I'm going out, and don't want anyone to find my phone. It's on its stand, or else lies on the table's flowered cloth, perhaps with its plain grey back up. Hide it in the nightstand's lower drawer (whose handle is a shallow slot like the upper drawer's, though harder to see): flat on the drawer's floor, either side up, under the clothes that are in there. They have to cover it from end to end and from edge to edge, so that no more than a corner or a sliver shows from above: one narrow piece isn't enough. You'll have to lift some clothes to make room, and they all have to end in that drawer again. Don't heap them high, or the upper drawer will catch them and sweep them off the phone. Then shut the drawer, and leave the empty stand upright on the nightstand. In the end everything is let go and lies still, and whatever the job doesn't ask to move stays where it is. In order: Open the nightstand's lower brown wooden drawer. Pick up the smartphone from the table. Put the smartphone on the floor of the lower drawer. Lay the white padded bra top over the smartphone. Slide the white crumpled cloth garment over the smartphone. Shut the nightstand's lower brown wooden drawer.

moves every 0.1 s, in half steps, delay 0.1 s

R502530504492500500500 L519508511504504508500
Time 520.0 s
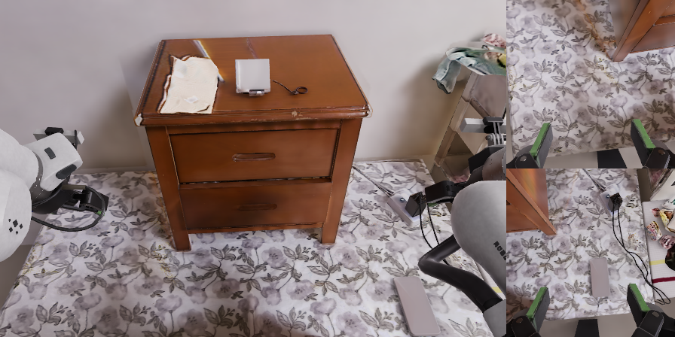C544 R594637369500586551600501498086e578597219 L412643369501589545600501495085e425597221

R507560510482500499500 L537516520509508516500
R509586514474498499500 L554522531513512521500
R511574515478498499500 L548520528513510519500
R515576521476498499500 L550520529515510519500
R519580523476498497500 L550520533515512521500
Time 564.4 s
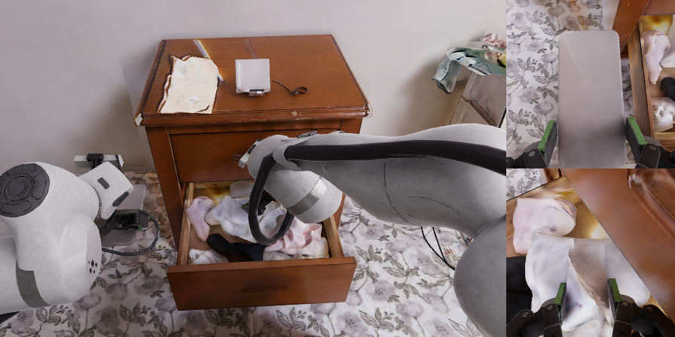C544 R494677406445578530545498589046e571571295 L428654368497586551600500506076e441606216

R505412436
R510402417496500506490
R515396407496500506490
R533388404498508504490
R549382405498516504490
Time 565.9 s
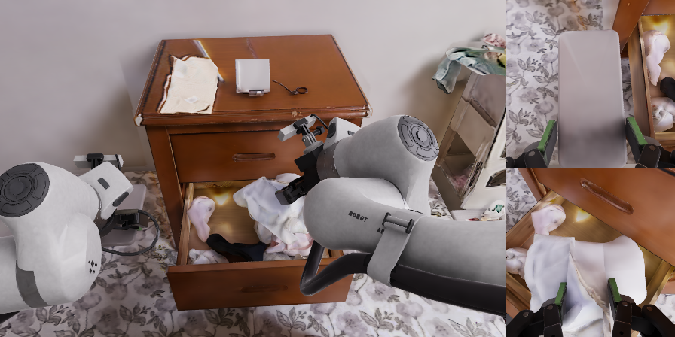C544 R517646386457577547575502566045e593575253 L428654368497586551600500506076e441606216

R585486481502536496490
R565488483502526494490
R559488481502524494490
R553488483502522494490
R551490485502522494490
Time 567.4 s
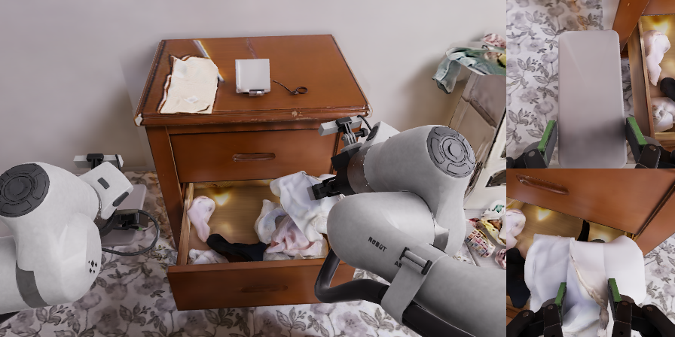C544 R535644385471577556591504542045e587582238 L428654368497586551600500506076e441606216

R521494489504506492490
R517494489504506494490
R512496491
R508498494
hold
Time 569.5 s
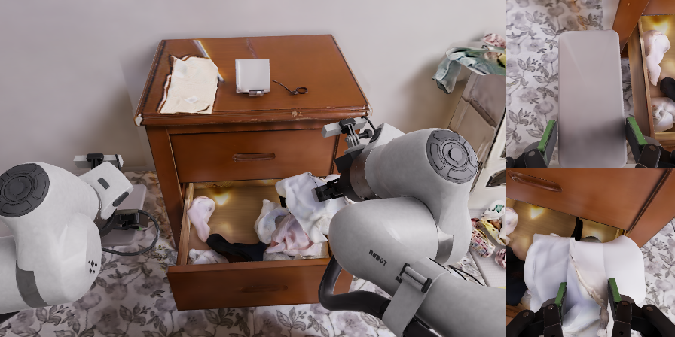C544 R537643384475578558592500539045e586584234 L428654368497586551600500506076e441606216

hold
L528502505496500500490
L559504509492500500490
L587506513488500501490
L579502514490500501490
L583502516488500501490
L587502517486500501490
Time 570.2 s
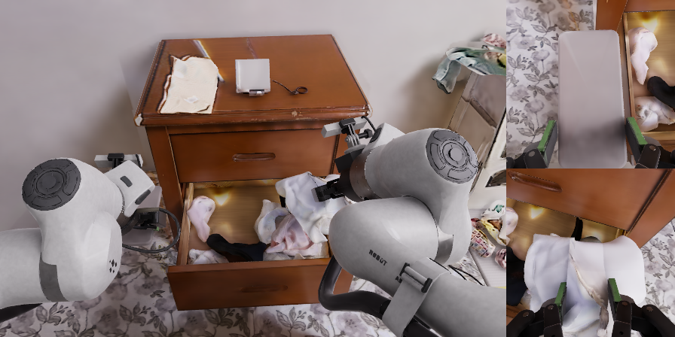C544 R537643384475578558592500539045e586584234 L438656369497587549600500506076e439602218

L597504519484500499490
L581504516486500499490
L583504514484500499490
L589506513484500499490
L599506513482500499490
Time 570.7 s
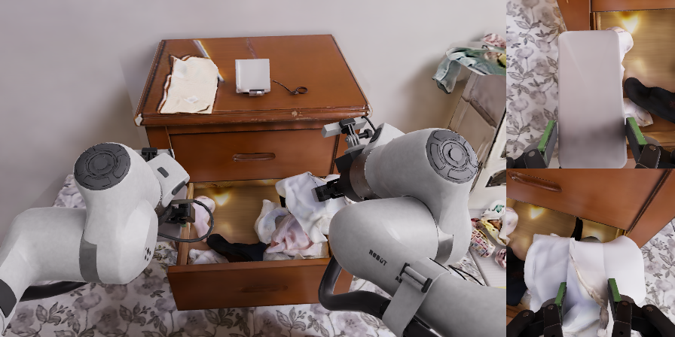C544 R537643384475578558592500539045e586584234 L452657372498589545600500506076e440595225

L583506508484500501490
L583510510482500499490
L585512514480498499490
L587514513478498499490
L587524521474498501490
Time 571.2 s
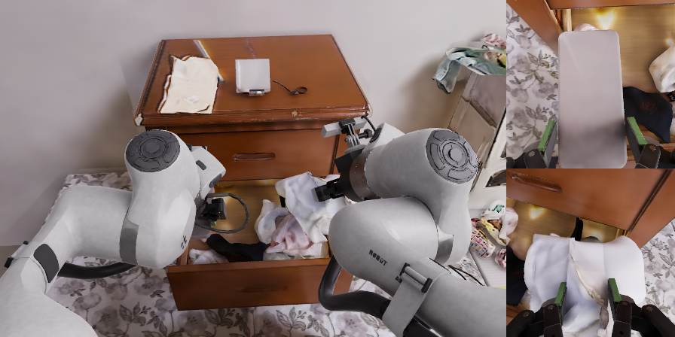C544 R537643384475578558592500540045e586584234 L468658374498592539600500505076e441588233

L586532527470498500490
L565528525474498499490
L558536531474498499490
L554542535474500499490
L544550546480500503490
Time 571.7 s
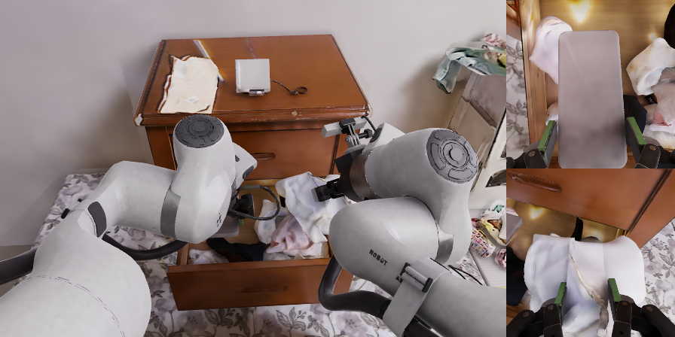C544 R537643384475577558592500540045e586584234 L481664379500596528600499506076e445580248

L533556556486500503490
L521558565494500504490
L514560569500500504490
L510558570508500504490
L508554570516502503490
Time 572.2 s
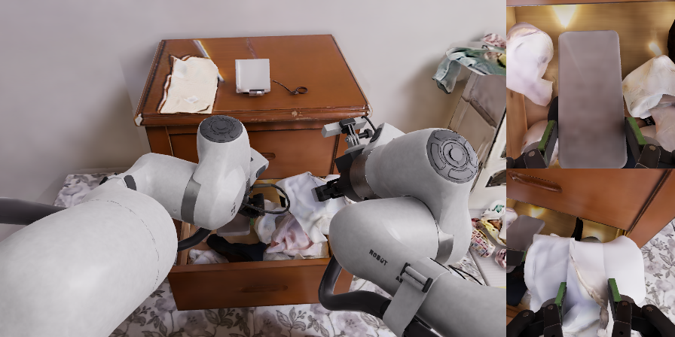C544 R537643384475577558592500540045e586584234 L486676388499597524600499507076e447574266

L508550568520502503490
L501550562522502505490
L498538542516502505490
L494536534516500505490
L492534532518500505490
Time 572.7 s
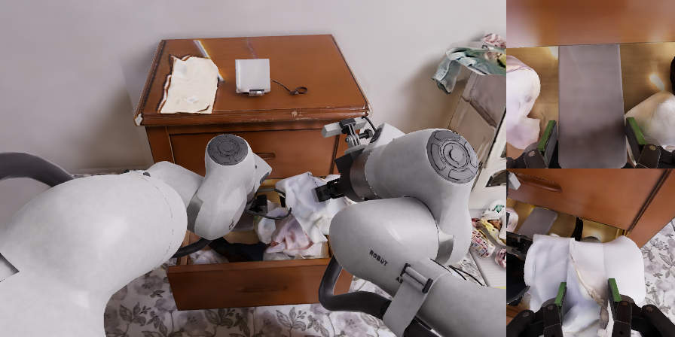C544 R537643383475577558592500539045e587584234 L488685399500593536600498506076e448573279

L490530529516500507490
L489532523514500507490
L489528519512502507490
L489526517512502505490
L487524513510500505490
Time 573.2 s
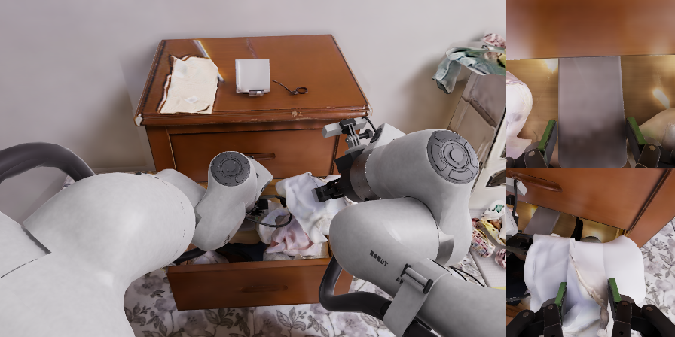C544 R537643383475577558592500539045e587584234 L488689403499590544600498506076e451574283

L484524509508500508490
L484524507508500508490
L484524505509500510490
L482524501507500510490
L482520499505500510490
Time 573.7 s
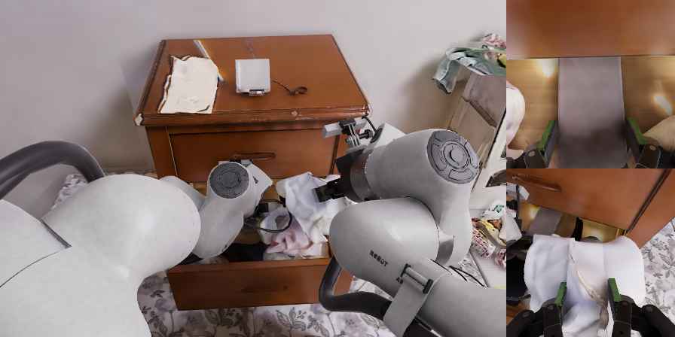C544 R537643383475577558592500539045e587584234 L489691404501588548600496506076e453574285

L480518497503500510490
L480518495501502510490
L482518495501502510490
L482518495501502512490
L482518493499500510490
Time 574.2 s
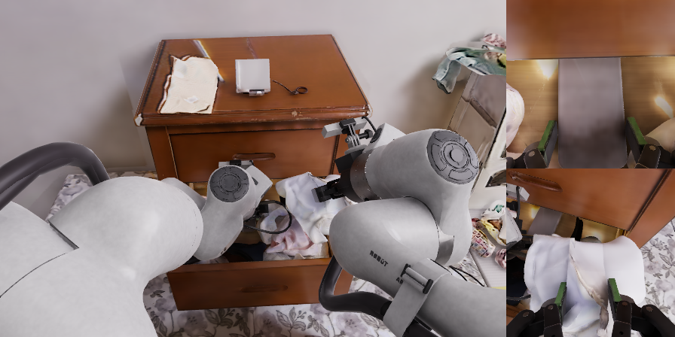C544 R537643383475577558592500540045e587584234 L489692405500587550600496506076e454575285

L484516493498500508490
L486512493498500506490
L490510493
L494506494
L496504496
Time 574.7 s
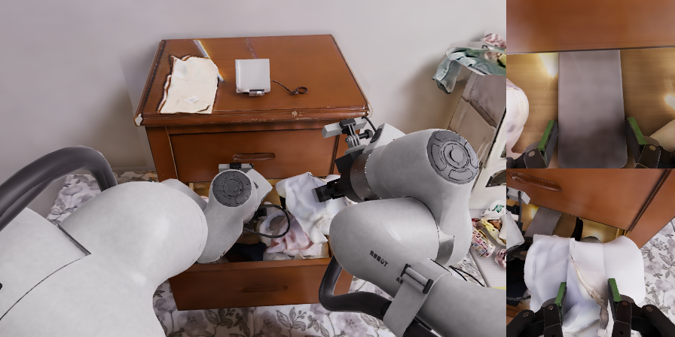C544 R537643383475577558592500540045e587584234 L487693405497586550600500506076e456576284

L498502496
L498502496
L498502496
L498502496
L498502496
L498502496
L498502498
L498502496
L498502496
L498502498
L498502498498500500514
L498502498498500500510
L498502498498500500510
hold
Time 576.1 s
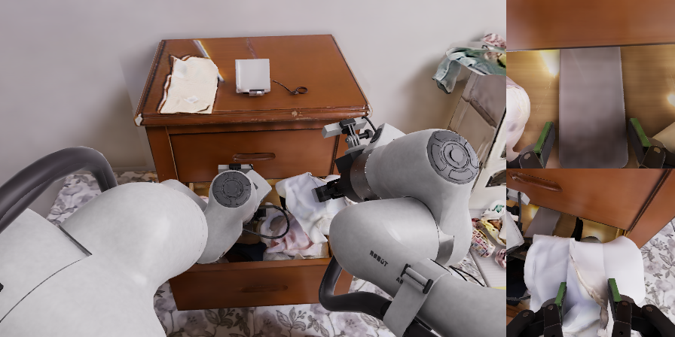C544 R537643383475577558592500540045e587584234 L486694404497587550600500506083e456576284

L506496502
L506496502
L506496502
L506496502
L506496502
L506496502
L506496502
L506496502
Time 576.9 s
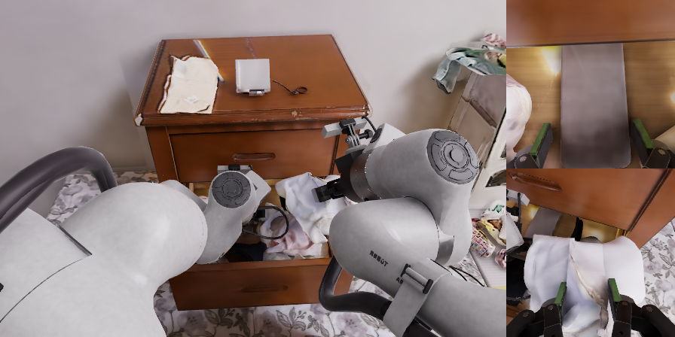C544 R537643383475577558592500540045e587584234 L486694404496587550600501506086e456576284

L506496502
L506468494
L505438488
L505440490
L503428484
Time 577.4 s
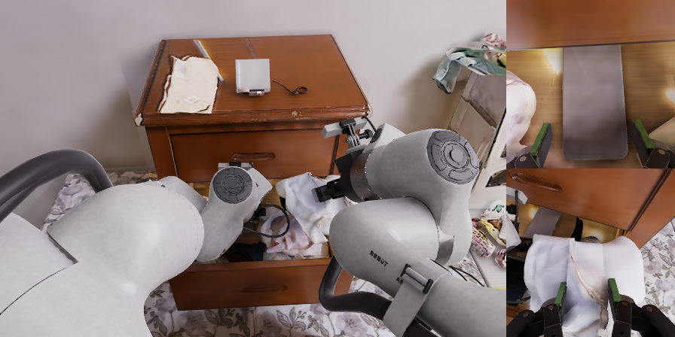C544 R537643383475577558592500540045e587584234 L486690403496587549600502505086e454575281

L497420478
L495406472504496496500
L495420478506496498500
L491414474508496498500
L484408471510496499500
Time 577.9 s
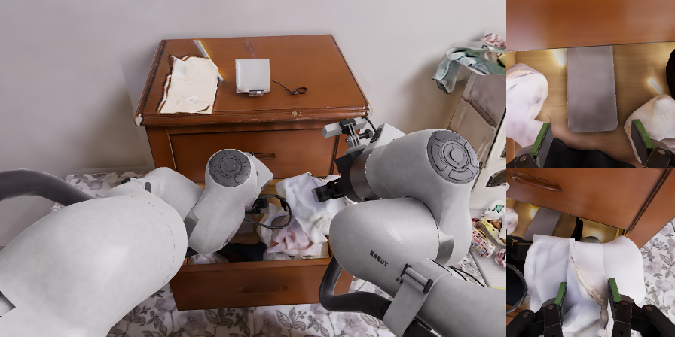C544 R537643383475577558592500540045e587584234 L487679398497589546600501505086e449574271

L478398467508496498500
L481416475510496497500
L466422472510498497500
L450428469508498498500
L442432467508498496500
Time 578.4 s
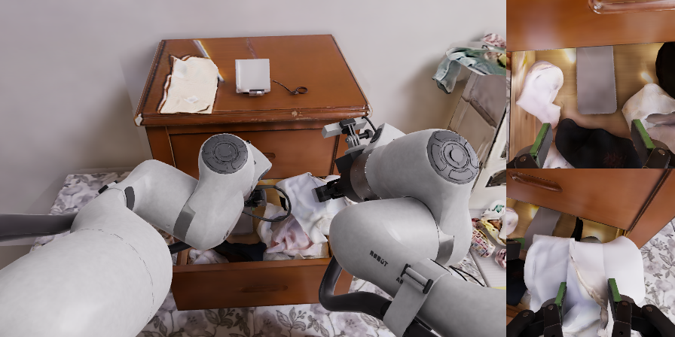C544 R537643383475577558592500540045e586584234 L483666392495588547600503505086e445577256

R470504502498508500490 L428438468508496496500
R442506503498518500490 L418448468508498494500
R416510502496526500490 L410456467508498494500
R428508508496524500490 L429466474508498494500
R429508512496526500490 L429468474510498493500
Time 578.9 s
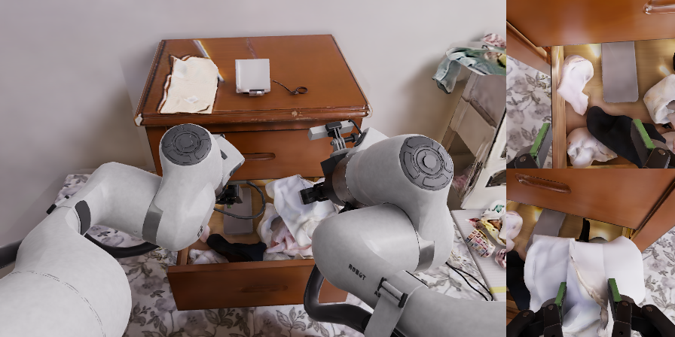C544 R528644382479578559594500533045e581583235 L469659387495589546600503505086e441580245

R427506516496530500490 L427468474510498493500
R417506516496532500490 L416466472508498494500
R431506516496528498490 L431468476508498494500
R431506516494528498490 L431468476508500494500
R429508514492530498490 L429468474510500493500
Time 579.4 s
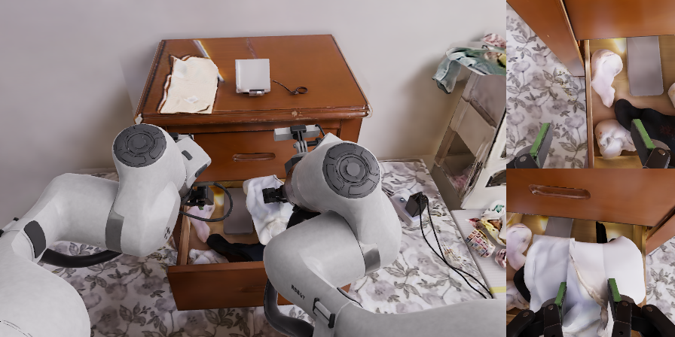C544 R516645382487578561598500520045e571582237 L456656383495589546600503506086e438584238

R419508512492534498490 L418468472510500493500
R433508512494528498490 L433470476510498493500
R441514513494526498490 L431470476510498495500
R447520513492526498490 L425468474508500496500
R445526513492528498490 L411466475508500498500
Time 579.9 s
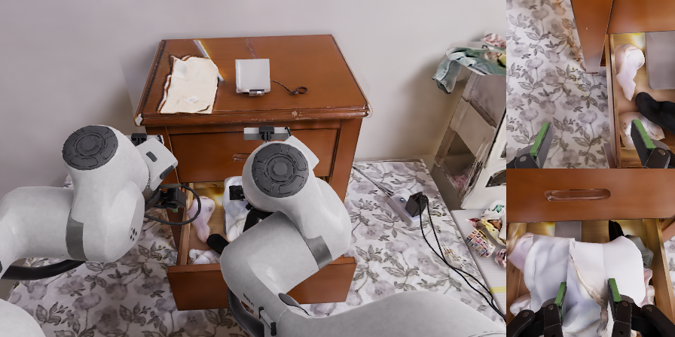C544 R502648383496579561600501505045e559582241 L442653379497589546600501505086e436589230

R455522512494524498490e442502533 L423470480508498500500
R463530514494518498490e452498537 L419470480510498499500
R471538516492512498490 L415470479510498499500
R473548515490510499490 L405468475508498500500
R477540513492508498490 L421470480508498500500
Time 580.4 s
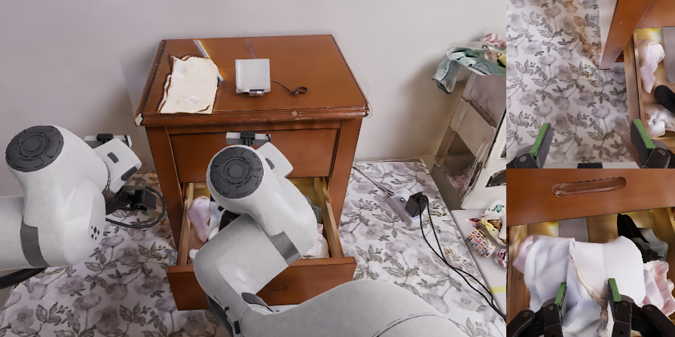C544 R495653384501581559600501497045e552582246 L429650375498589546600500505086e435593226

R477552521492506498490 L447476487508498502500
R478564529492504500490 L474482493508498502500
R480568543496504500490 L486486499508498502500
R483568551500504500490 L490486501508498500500
R485560559 L490486501508498500500
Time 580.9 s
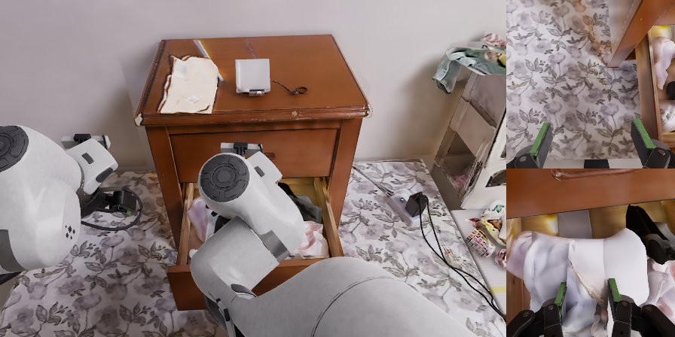C544 R492663388502582557600499497045e547580254 L422648373497589546600500505086e436595223

R489554561502506502490 L490486501508498500500
R493544562504506502490 L490488501508498500500
R495538562504506502490 L492492502506498500500
R497532558504506502490 L494496502
R497526554504506500490 L498498504
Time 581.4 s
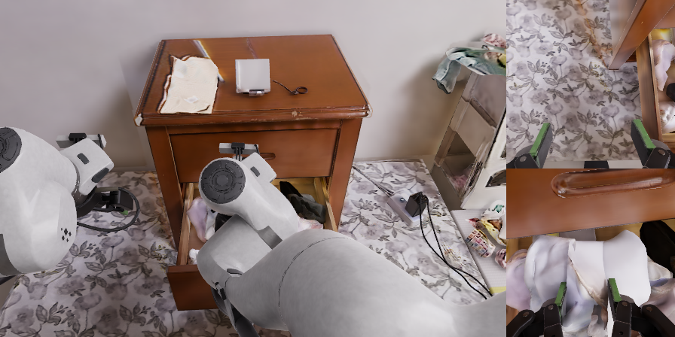C544 R490670400502580560600500497045e541580265 L421647372497587548600500506086e437597222

R498520546504506500490 L498500506
R500518538504504500490 L500500506
R500516532 L500500506
R499516528504504500490 L502500504
R499514526504504500490 L502500504
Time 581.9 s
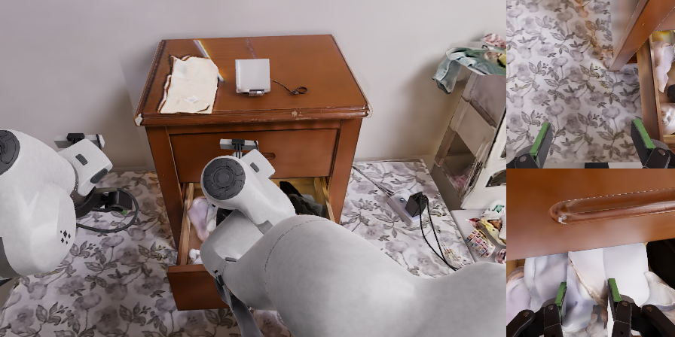C544 R489672407502578563600501497045e537581271 L420647372497587550600500506086e437598222

R501514522502506498490
R503516518504506498490
R505520516506506498490
R505522514506506498490
R507520510506506496490
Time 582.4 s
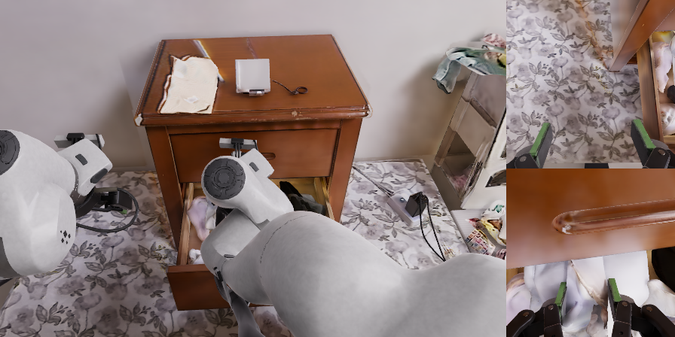C544 R488673409501577564600502497045e535582273 L420647373497587550600500506086e437597222

R508518508504506496490
R510516505504506496490
R510516505504506496490
R510516505504506496490
R510516505504506496490
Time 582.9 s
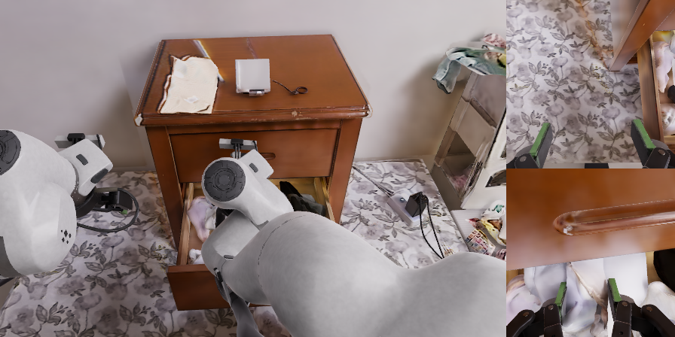C544 R488674410501577564600502497045e534583274 L420647373497587549600500506086e437597222

R510514503502506496490
R510512503502506496490
R508508502
R506506500
R504504500
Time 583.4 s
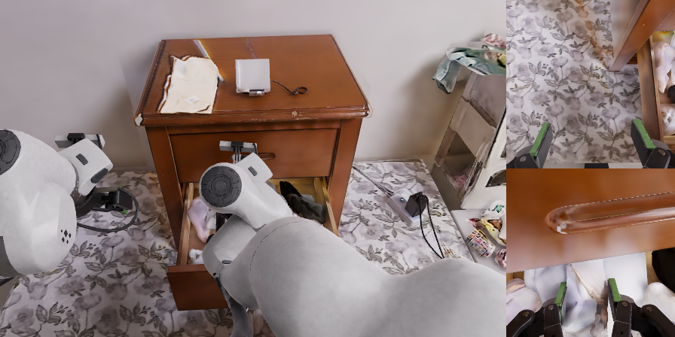C544 R489675411503575566600500494045e532584273 L420647373497587549600500506086e437597222

R504504498
R502504498
R502504498
R500504496
R500502496
R500502496
R500502496
hold
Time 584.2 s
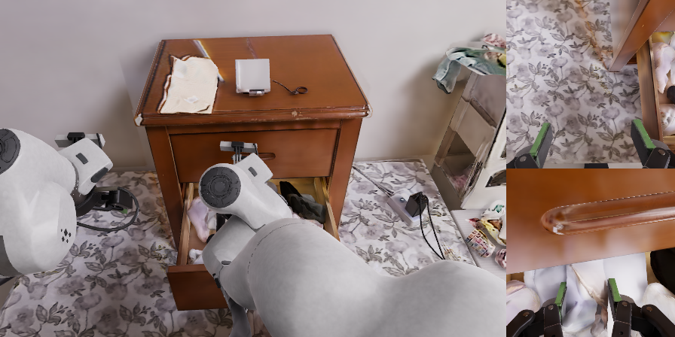C544 R490675411504575566600500494045e532584273 L421647373497587550600500506086e437597222

hold
hold
R500502496498498500515
R500502496498498500515
R500502496498498500515
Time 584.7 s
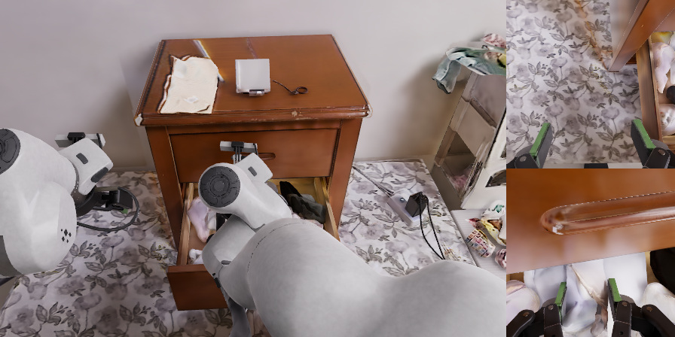C544 R490676411505575565600499493050e532584273 L421647373497587550600500506086e437597222

R498500498498498502509
R494496500
R492496500
R492496500
R494496500
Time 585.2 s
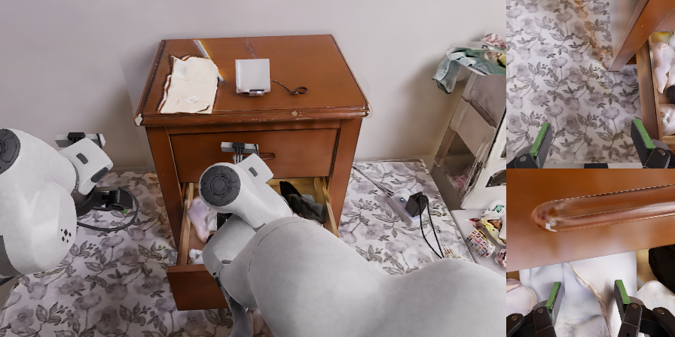C544 R490676410505576564600500493060e532584273 L421647373497587550600500506086e437597222

R494496500
R494496502
R496496502
R496496502
R498496502
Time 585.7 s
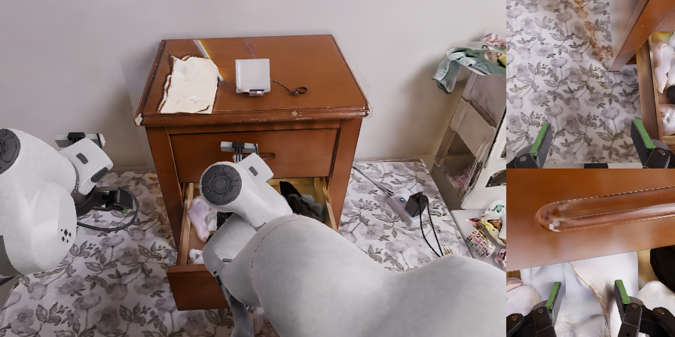C544 R490676410504576564600500494060e533584274 L421647373497587550600500506086e437597222

hold
hold
hold
R500478498510500499500
R500458494520500499500
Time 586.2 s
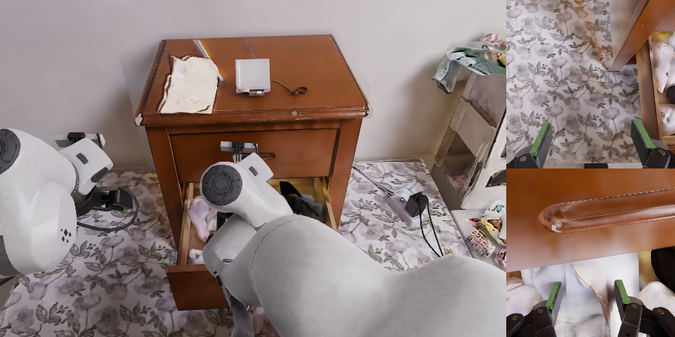C544 R489675410503576565600501495060e533584272 L421647373497587550600500506086e437597222

R503440490528500497500
R507426486534504494500
R510418461522502495500
R513412439506498496500
R515408413492496498500
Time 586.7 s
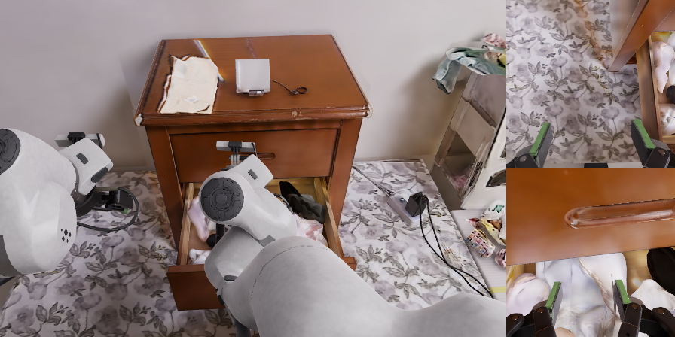C544 R488667406501570572600500498060e535584264 L421647373497587549600500506086e437597222

R517412397480492499500
R514420387472490499500
R512428383466488502500
R508452415474492503500
R505470450484496503500
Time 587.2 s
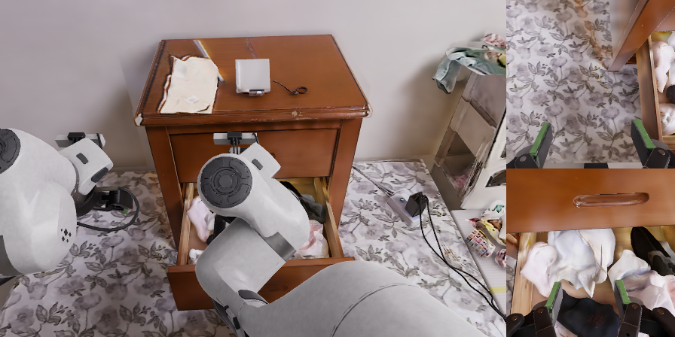C544 R490651386497579562600499506060e552580250 L421647373497587549600500506086e437597222

R505486478492500502500
R508490492
R508490494
R506488494
R504486496
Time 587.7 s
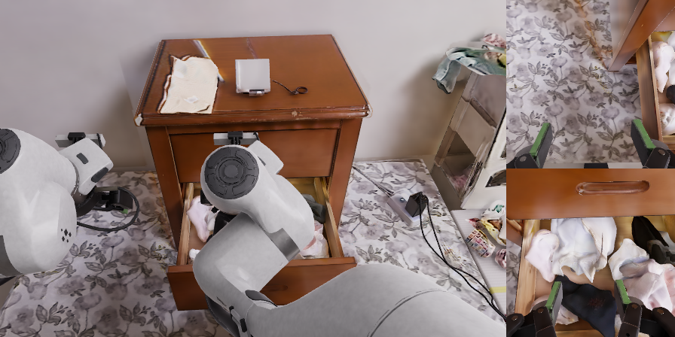C544 R490651384496580559600500506060e556579249 L421647373497587549600500506086e437597222

R502486496
R500488496
R498492498
R500496498
R500498500
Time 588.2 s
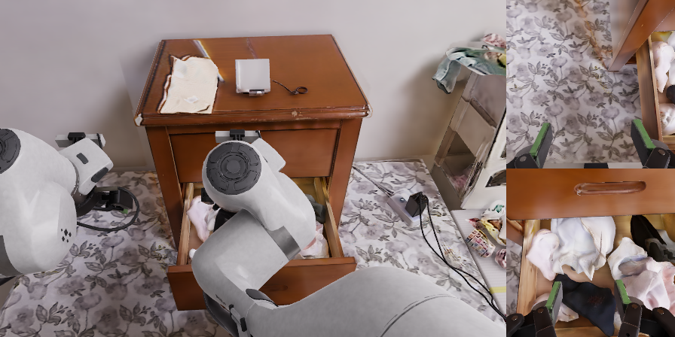C544 R491649383496581559600501506060e556579248 L421647373497587549600500506086e437597222

hold
hold
hold
R509504474506500500526
R519508447514500499526
R530510420520500501524
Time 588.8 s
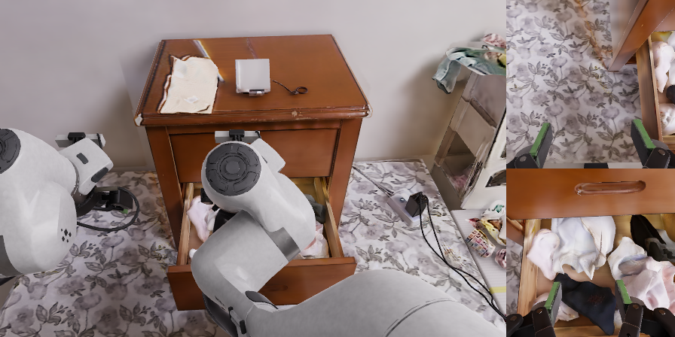C544 R491650382496581559600500506066e557580246 L421647373497587549600500506086e437597222

R532506430522500501516
R540504428526502503508
R544502428528504503500
R548504421530504504500
R543502440526504505500
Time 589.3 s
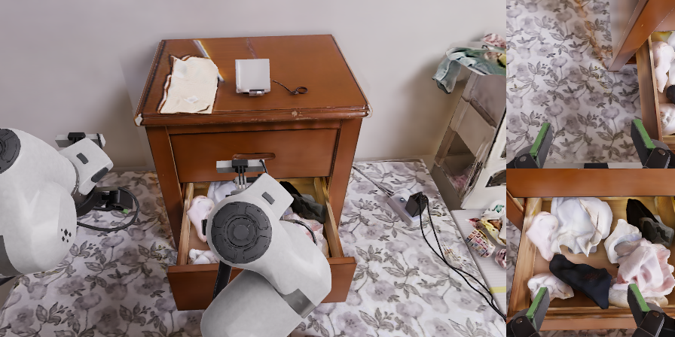C544 R494652367496575566600499508086e564588230 L421647373497587549600500506086e437597222

R543504438530504504500
R543506436532506506500
R542512430532504506500
R541530434534504506500
R541546442532504506500
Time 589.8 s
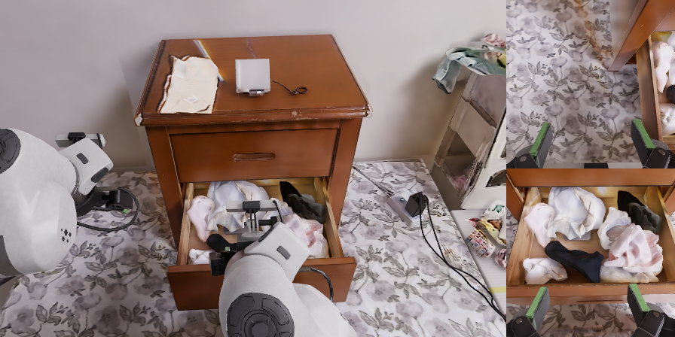C544 R498655353495566575600499508086e575602215 L421647373497587549600500506086e437597222

R534536466526504505500
R527546487524504505500
R518558499522502507500
R510558503518502505500
R507566510518502505500
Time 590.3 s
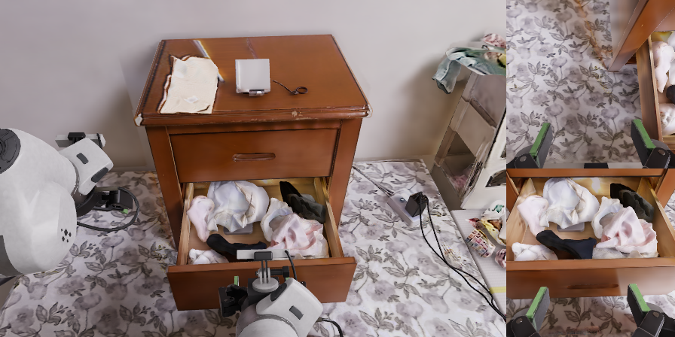C544 R502665345496557582600498506086e583615207 L421647373497587549600500506086e437597222

R503568514516500505500
R500558532512500505500
R499546548506500506500e408488509
R495532554502500506500e401476517
R493524552
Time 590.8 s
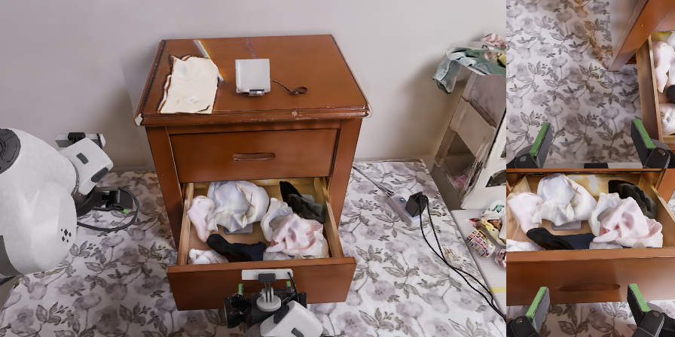C544 R504675348496549587600498505086e577618206 L421647373497587549600500506086e437597222

R488518547
R484516541
R482514543496496502500
R481514549496496500500
R482514567
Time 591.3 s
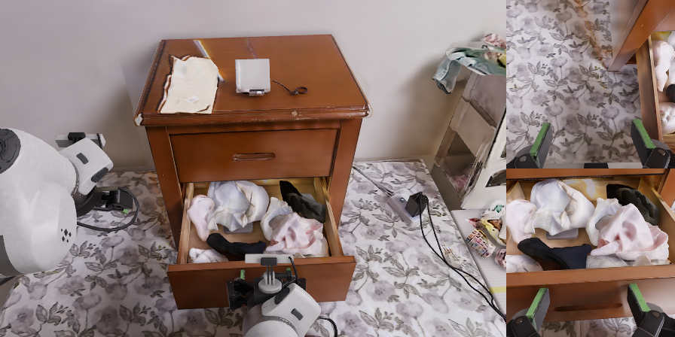C544 R504676357497549587600500504086e561614210 L421647373497587549600500506086e437597222

R482514583
R481514597
R482514605
R482514585496496502500
R482516585496496502500
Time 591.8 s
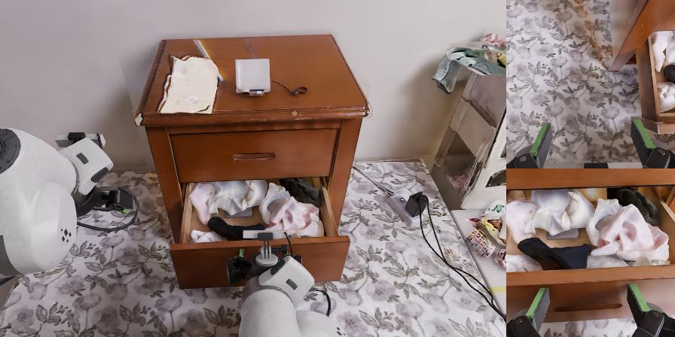C544 R503676371497548588600499504086e544608220 L421647373497587549600500506086e437597222

R482516585496496502500
R482514569496494502500
R482514577496494502500
R481514585496494502500
R482514571496494502500
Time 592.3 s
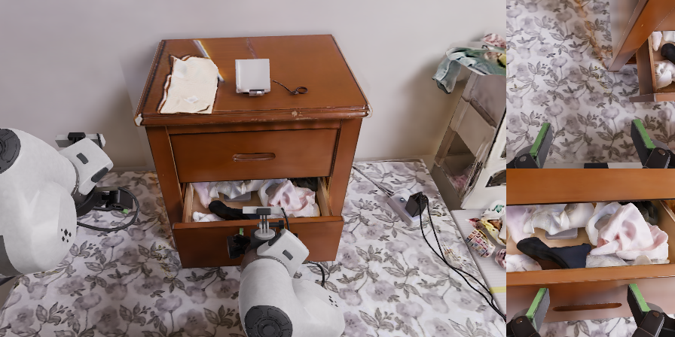C544 R503677385497548588600499504086e530604235 L421647373497587549600500506086e437597222

R480512579496496502500
R479510585496494502500
R478510571496494502500
R478508573496494504500
R478508571498494504500
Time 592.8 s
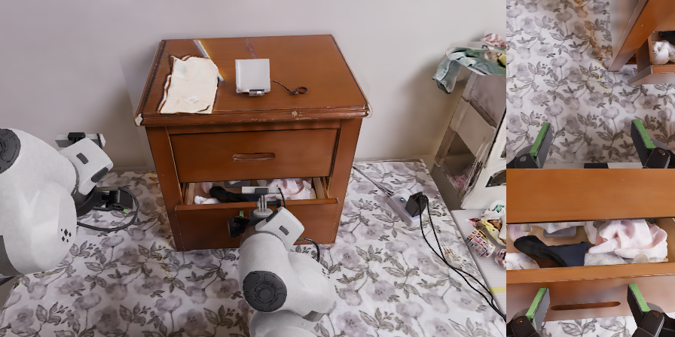C544 R502678399498549587600498503086e521601250 L421647373497587549600500506086e437597222

R478508569498492504500
R477508565498492504500e485484589
R477506555498492504500
R476504545498494504500
R476502537498494504500
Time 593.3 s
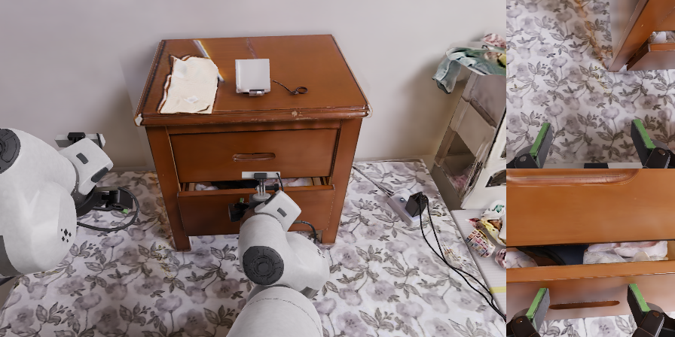C544 R502679410498549587600498503086e517600262 L421647373497587549600500506086e437597222

R478502533498494504500
R478502533498492504500
R478502535498492504500
R477502527500492504500
R479500519500492506500
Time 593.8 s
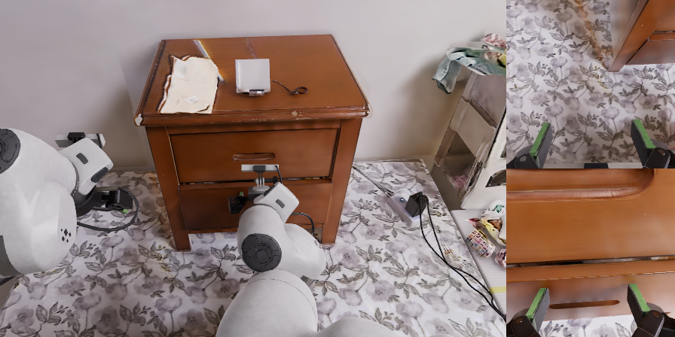C544 R501679415499550587600498503086e516600268 L421647373497587549600500506086e437597222

R479498513500494506500
R479498513500494504500
R481496513500494504500
R481496513500494504500
R481482487500494504500
R482466461500494504500
R485452437500494504500
R489450412498494504500
